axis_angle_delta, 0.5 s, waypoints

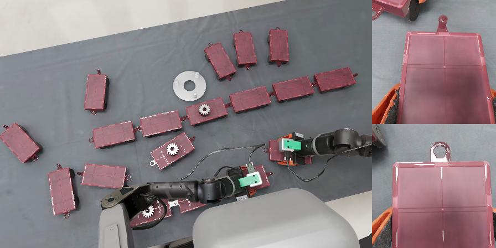R 277 -309 33, 18 46 -87, 93 -37 0, 81. L 211 -151 33, 0 -71 -70, -100 1 0, 75. Camera 214 82 923, 28 -8 -96, -26 -97 0

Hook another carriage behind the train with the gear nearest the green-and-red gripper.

right position: -0.1 0.3 -0.1; rotation: 0.59 -0.05 0.81 0.4; gripper: 6.1
left position: 0.0 0.2 -0.2; rotation: -0.06 0.70 0.71 0.7; gripper: 6.1
